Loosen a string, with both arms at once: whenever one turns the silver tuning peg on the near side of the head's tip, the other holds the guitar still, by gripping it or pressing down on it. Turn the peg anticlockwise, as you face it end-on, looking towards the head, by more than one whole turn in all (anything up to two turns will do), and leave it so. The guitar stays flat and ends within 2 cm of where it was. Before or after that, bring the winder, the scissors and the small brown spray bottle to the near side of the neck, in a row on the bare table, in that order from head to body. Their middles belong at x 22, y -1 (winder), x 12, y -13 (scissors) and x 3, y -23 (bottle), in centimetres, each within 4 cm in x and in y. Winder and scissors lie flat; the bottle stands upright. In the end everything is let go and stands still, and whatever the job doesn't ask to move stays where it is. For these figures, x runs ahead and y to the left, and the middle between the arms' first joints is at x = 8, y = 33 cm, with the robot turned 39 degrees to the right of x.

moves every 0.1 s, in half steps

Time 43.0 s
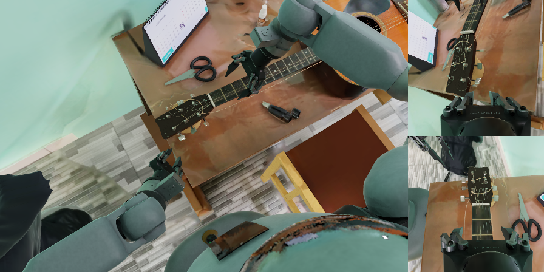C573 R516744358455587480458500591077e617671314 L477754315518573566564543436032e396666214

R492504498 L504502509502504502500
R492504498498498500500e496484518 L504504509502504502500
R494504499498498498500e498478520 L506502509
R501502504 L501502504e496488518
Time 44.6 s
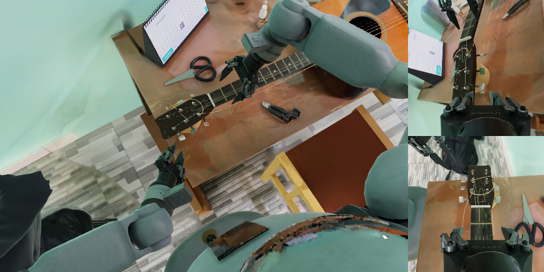C573 R512750357456587479457500590077e614671317 L479756320515561578552562441032e398668220

R482530488e491506504 L502526509528508522500e521526525
R486526491e493502505 L503528507528508522500
R489522494 L499532504526508522500
R493512496500498502460 L500528510528508522500
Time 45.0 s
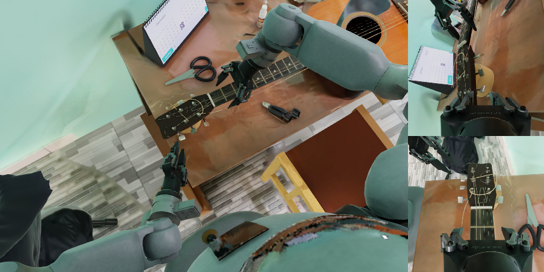C573 R509755356456587478457501590072e612673317 L480760322512545589538580454032e403674224

R495504495500498502460 L498526512528508522500
R498500498500500500460 L499524514527508520500
R498500498500500500460 L495520513523506517500
R496500497500500500460 L495516513518504514500
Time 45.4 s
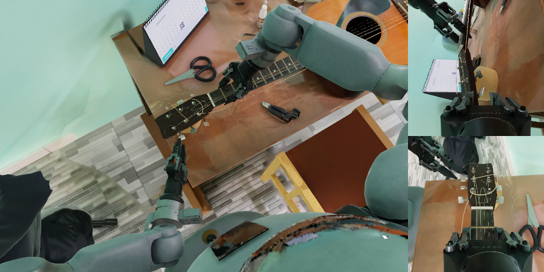C573 R509755356456587478457501590044e612673317 L481763325512529595526591469032e409680226

R496500497500500500460 L496512509512504513500
R498500498500500500460 L498508510510504510500
L498506510511502508500
L500508508511502508500
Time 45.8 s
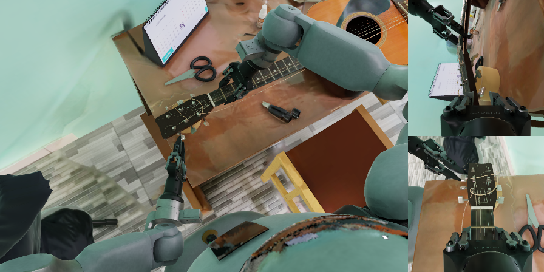C573 R509755356456587478457500590044e612673317 L481764327512522597519595476032e412683228

Re503490507 L500508508511504508500
Re503490507 L499506506509504506500
L498506502
L500504500
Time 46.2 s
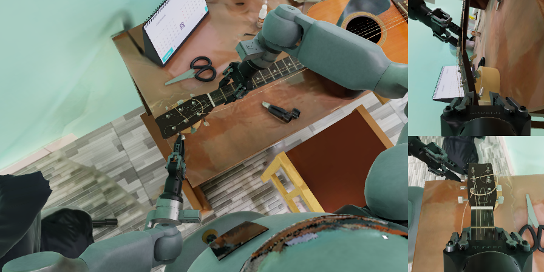C573 R509755356456587478457500590044e612672318 L480764329513518598515597480032e414685229

hold
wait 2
L501502506
L501502513
L501502513
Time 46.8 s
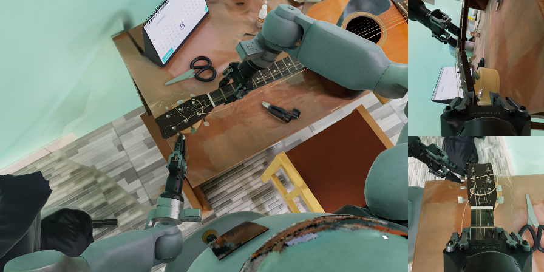C573 R509755356456587478457500590044e612672318 L481765330514518597515597480032e415685229

L498500510500498502468
L497502505500498500468
L498500502500500500479
L498500502500500500492
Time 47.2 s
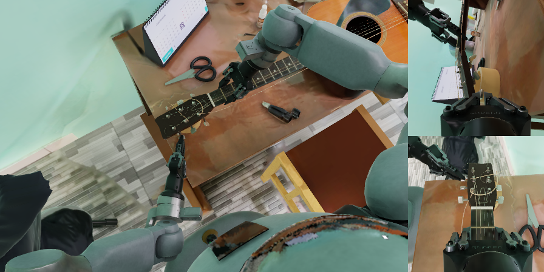C573 R509755356456587478457500590044e612672318 L481765330513518598515597480009e415686229

L498500502500500500492
L498500502500500500492
L498500502493490454492
L498500502487482407492
L498500500484480390492
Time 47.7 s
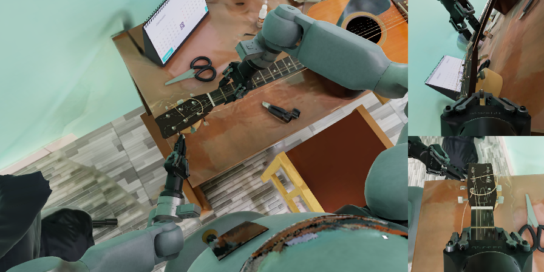C573 R509755356456587479457500590044e612672318 L481765331513518598556580478010e415687224

L498502500486480391491e507526428
L498502500486480393491e516528424
L498502498484480390490
L500502498486480391490
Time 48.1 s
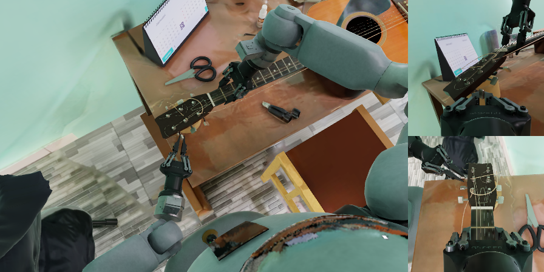C573 R509755356456587479457500590044e612672318 L480765331513517598598510485011e417691212

L500502498486480393490
L502502498486482393490e537530428
L502500498487482393490e554538409
L501500496486478389491
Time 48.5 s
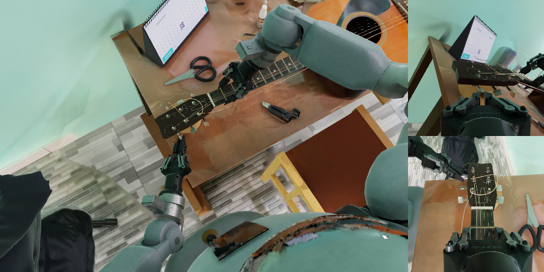C573 R509755356456587478457500590044e612671318 L480765331514517598577436501009e424696200

L500498498486478389492
L500498498486480389492e564528436
L500500498486480391493e573528435
L498500498493486437525
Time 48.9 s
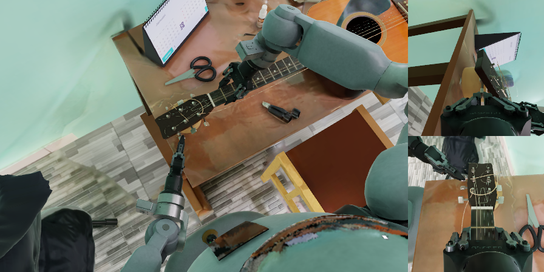C573 R509755356456587478457501590044e612671318 L480766331513517598511402515009e434701189

L500500498499496484525
L500500500500500500521
L498502500500500500507
hold
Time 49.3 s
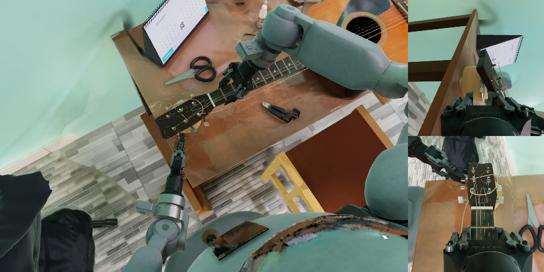C573 R509755356456587478457501590044e612671318 L480766330513516598507401515031e436702188

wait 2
L499500496
L498498491
L500498492
L501498496505508546500
L500498500511516592500
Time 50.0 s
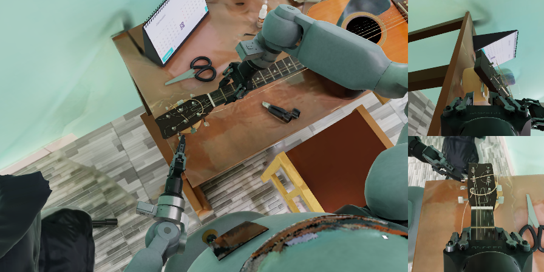C573 R509755356456587478457501590044e612671318 L480766329513517598531406513031e434701189

Re503492505 L500496500514520607500
Re503492507 L504496499514520607500e483494511
L504498499514520607500e498498500
L500500500516518612500
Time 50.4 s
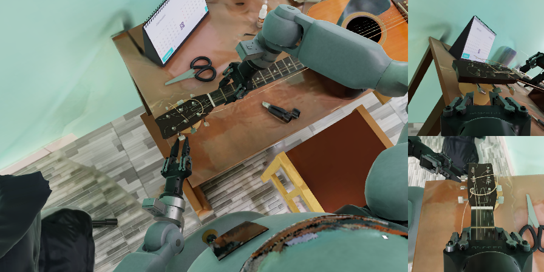C573 R509755356456587478457501590044e613670319 L480766329513517598588453496031e429699192

L498496502516520618500
L498496500516522620500e493496503
L500494500516522620500e501500496
L496498499516520618500
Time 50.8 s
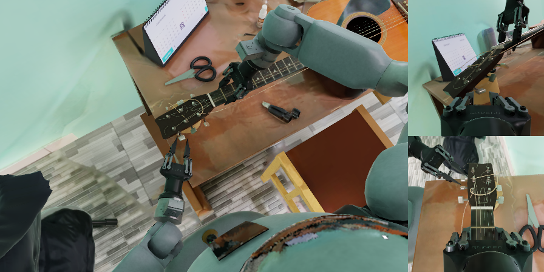C573 R509755356456587478457501590044e613670319 L480765329514518597591537480031e427698194

L500496502518518612500
L500498500514520607500
L502500498513520607500e491496514
L500498500514520607500e493496515
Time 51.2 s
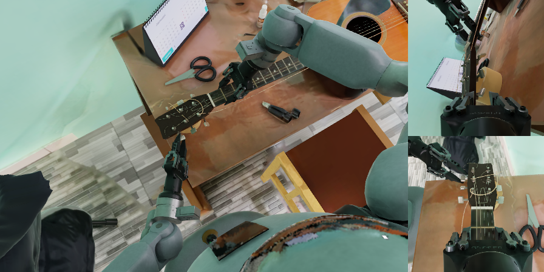C573 R509755356456587478457501590044e613670319 L480764329513518598531593479031e424697198

L502502502508510559500
L505504507501502515500
L503504507
L504502503500502500469
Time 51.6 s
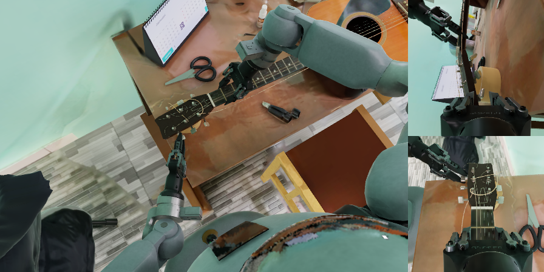C573 R509755356456587478457501590044e613670319 L481765331513518598515597480026e424697200

L502502500500502500469
L502502498500500500479
L502500500500500500491
L502500500500500500491
L502500500500500500491
L502500500495492456491
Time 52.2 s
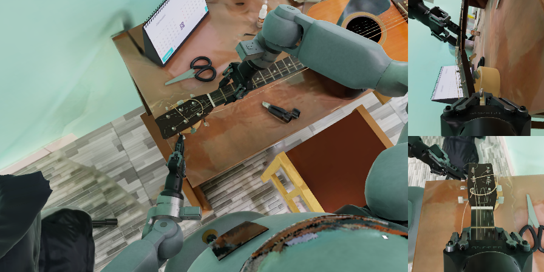C573 R509755356456587478457501590044e613670319 L481765331513518597521595479010e425697199

L500500500489484414491
L500500500486482399491
L500500500486482399491e538516455
L500500500486482399491e544518454
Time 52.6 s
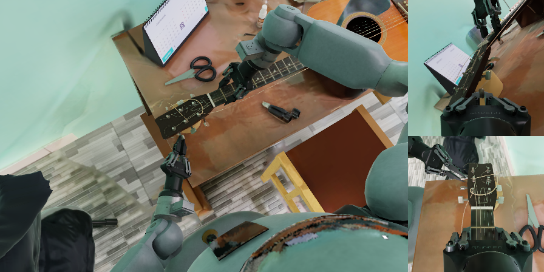C573 R509755356456587478457501590044e613670319 L480765331514518597581554479011e430699193

L500500500486480399490
L500500500488482399490
L500500500488482399490
L500500500488482401490e545512471
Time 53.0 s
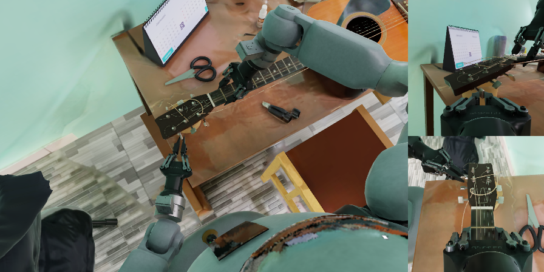C573 R509755356456587478457501590044e613670319 L480765331513517598598481490011e437702187

L502500500486482401490e554514468
L500498498486482399491
L500498498488482399491
L500498498488482399492
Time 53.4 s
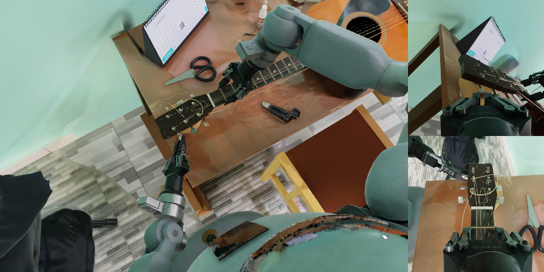C573 R509755355456587478457501590044e613670319 L480766331513518598558419507008e447704182

L500500498488482399493e564512479
L500498498488482399494e570510480
L500498498488480399494
L500500500488482399494
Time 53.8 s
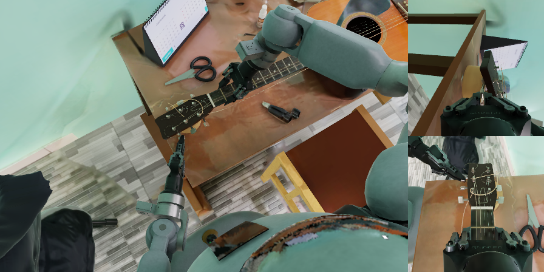C573 R509755355456587478457501590044e613670319 L480766331513517598485403519008e458706179

L500500500488482399493
L500500500493490443492
L500500500499496487492
hold
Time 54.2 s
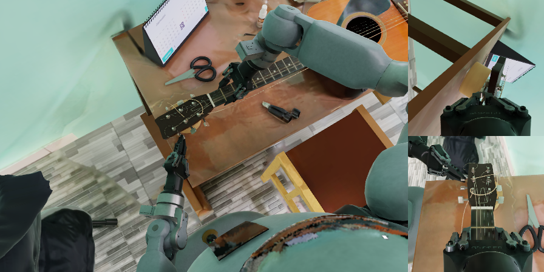C573 R509755355456587478457501590044e613670319 L480766331512517598453414520010e463706178

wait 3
L500500500500500500523
L500500500500500500523
L500500500500500500519
L500500500500500500506
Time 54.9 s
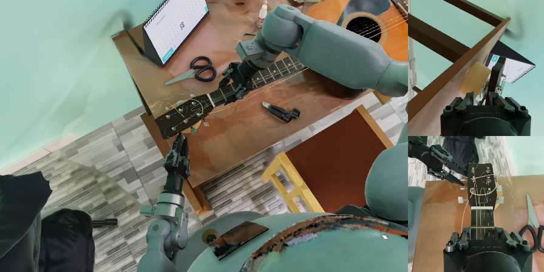C573 R509755355456587478457501590044e613670319 L481766331512517598453414520031e464706178

hold
hold
hold
R500500500500500500533 L496496473
R500500500500500500533 L491490447
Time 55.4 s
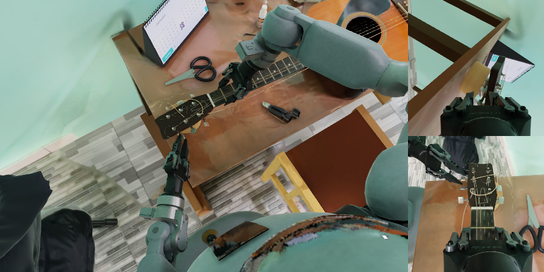C573 R509755355456587478457501590055e613670319 L480765327512517598453414521031e463705175

R507486506502500500530 L481484433
R516470510502502500512 L476472438
R520462512 L473468443
R526450514500510500500 L474468448
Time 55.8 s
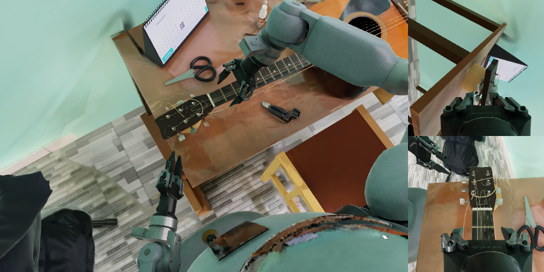C573 R511749356455587479458500591076e616667318 L476762314512517598453414521031e459699163

R530438514500516500500 L473468452
R530438514502516500500 L476472458
R534440505502520500500 L478476467
R541440500502524500500 L481478472
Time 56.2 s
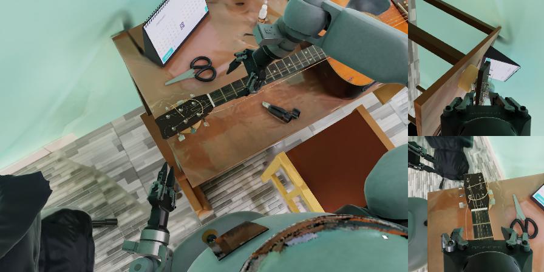C573 R516736357451586485471500596076e624660315 L471757306512517598453414521031e456694156

R543448501502522500500 L483482474
R552458496502524502483 L491488486
R565464493500528502483 L496494497
R561476492500522498487 L500494502
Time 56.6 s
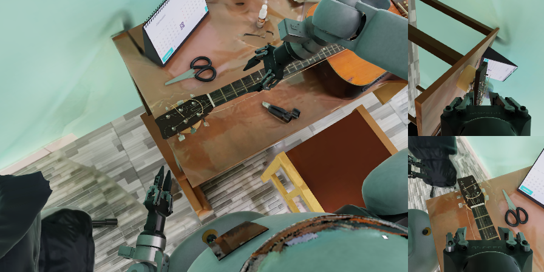C573 R526727357447584494489500599061e636645308 L470756303512517598453414521031e454692153

R563488491502522498500
R570496486500528500500
R566502489500520498500
R562518486501520496500
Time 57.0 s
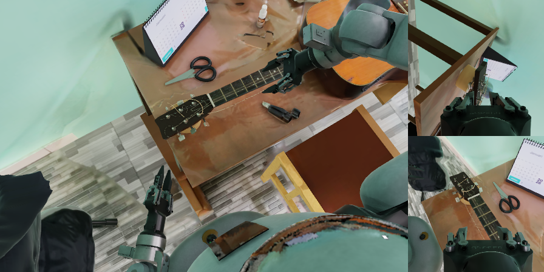C573 R536726355445583504506499600059e642623304 L470755304512517598453414521031e454692153

R567528483498528498500
R559528480497520495500
R553536482499518496500
R550546488500524498500
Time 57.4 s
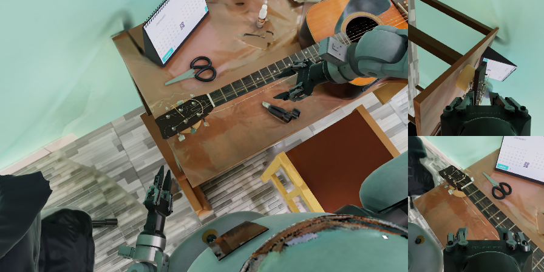C573 R546732353446583514523499597059e641609304 L470755304512517598453414521031e454692153

R549546482497522495500
R542548484497520495500e494494509
R539556490500522498500e496508509
R542564484498524498500
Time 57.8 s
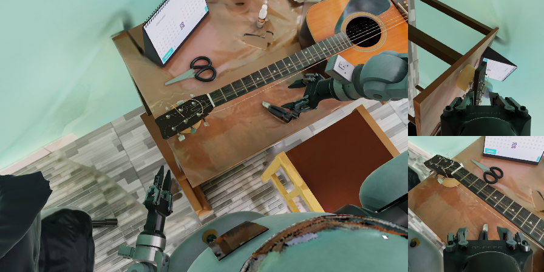C573 R554742350450584521539500592059e640609305 L470755304512517598453414520031e454692153

R540566486496522497500
R535568491498520498500
R532564494498520498500
R522544494498512498500
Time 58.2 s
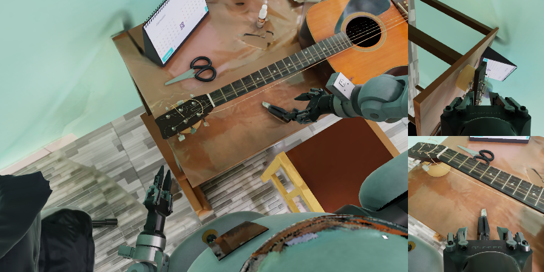C573 R560754348454585526551501586059e641617305 L470755304512517598453414520031e454692153

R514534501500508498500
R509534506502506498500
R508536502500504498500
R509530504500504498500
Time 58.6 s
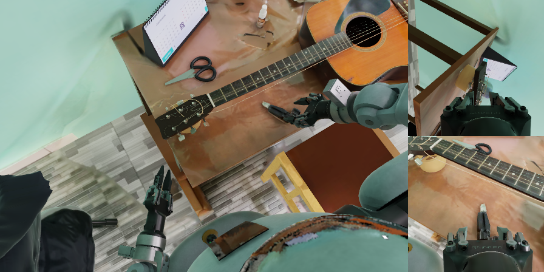C573 R561761348455585528554500584059e642624304 L470755304512517598453414520031e454692153

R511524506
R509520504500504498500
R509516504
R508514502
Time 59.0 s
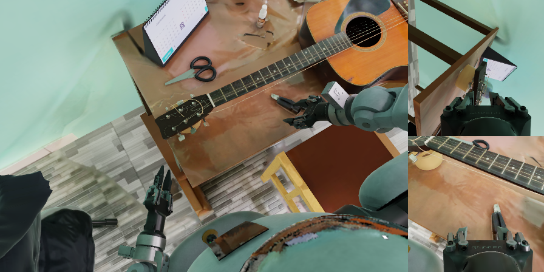C573 R561764348456585529556500583059e642628303 L470755304512517598453414520031e454692153

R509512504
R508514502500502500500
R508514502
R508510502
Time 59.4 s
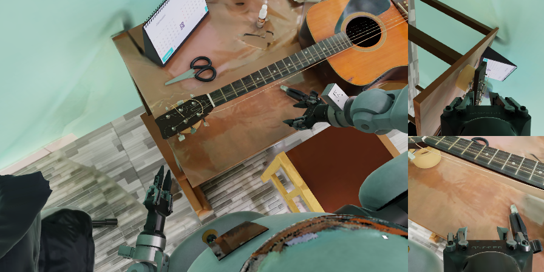C573 R561766348456585529557501582059e642630303 L470755304512517598453414520031e454692153

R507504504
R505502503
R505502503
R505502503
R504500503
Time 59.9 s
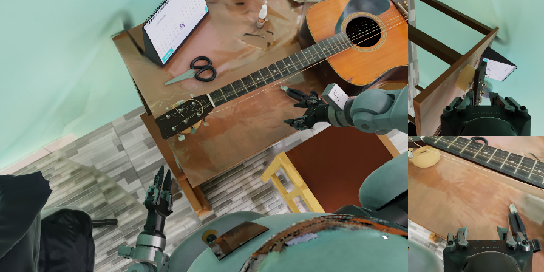C573 R562767348456585530557500582059e642630303 L470755304512517598453414520031e454692153

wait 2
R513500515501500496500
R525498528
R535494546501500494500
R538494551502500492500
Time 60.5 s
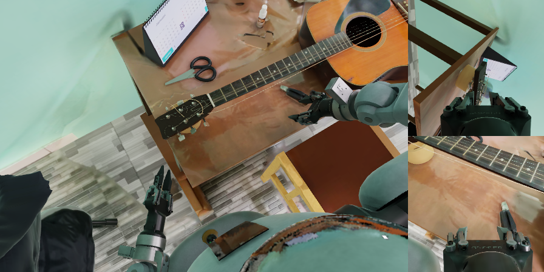C573 R567767353459586529556499583059e642629303 L470755304512517598453414520031e454692153

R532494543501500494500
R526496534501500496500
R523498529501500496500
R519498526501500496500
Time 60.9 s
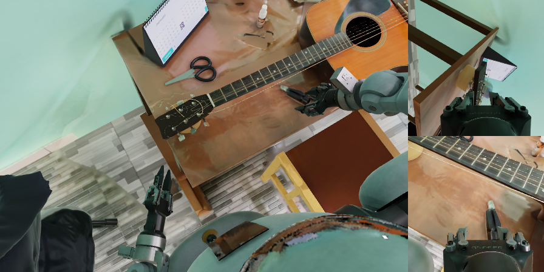C573 R572766359462588529556497583059e642628303 L470755304512517598453414520031e454692153

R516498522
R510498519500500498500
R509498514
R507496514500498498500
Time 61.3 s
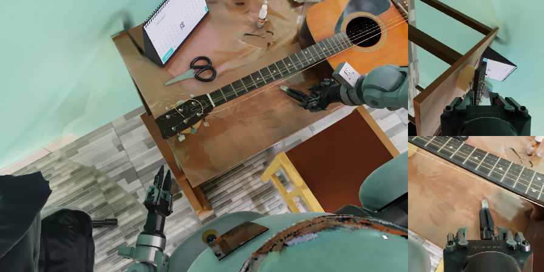C573 R574766362463588528556497583059e642628303 L470755304512517598453414520031e454692153

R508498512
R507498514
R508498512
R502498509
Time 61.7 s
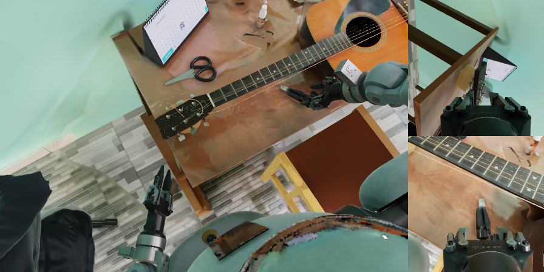C573 R576766363463589528555496583059e642628303 L470755304512517598453414520031e454692153

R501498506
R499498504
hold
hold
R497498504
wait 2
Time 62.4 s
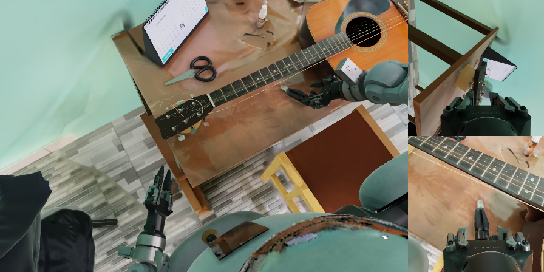C573 R576766364463588529555496583059e642629303 L470755304512517598453414520031e454692153

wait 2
R495516505500504498500
R490528508500508498500
R489522506
R492518507
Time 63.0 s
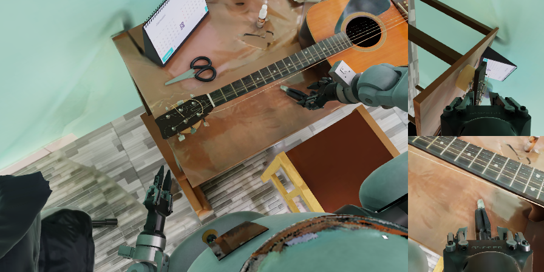C573 R574770365465589530558496581059e642634303 L470755304512517598453414520031e454692153

R494518511
R491518506
R492514507
R495512505
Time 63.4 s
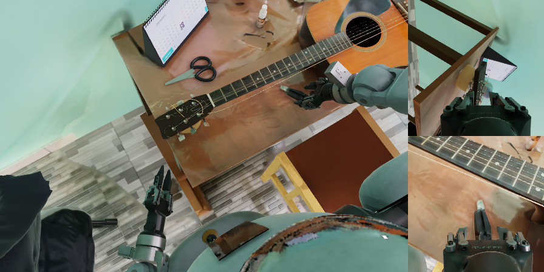C573 R573773366465589530558496581059e642639302 L470755304512517598453414520031e454692153

R497510505
R497508505
R497510504
R495510503
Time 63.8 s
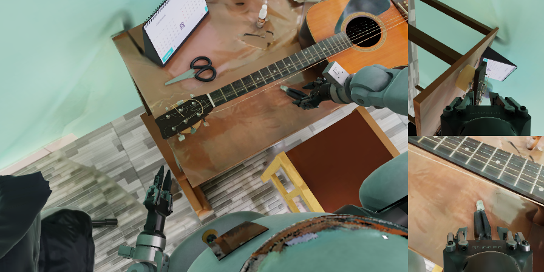C573 R572775367465589530558496581059e641641302 L470755304512517598453414520031e454692153

R498506502
R500502502500502500460
R502500500500502500460
R500500500500502500460
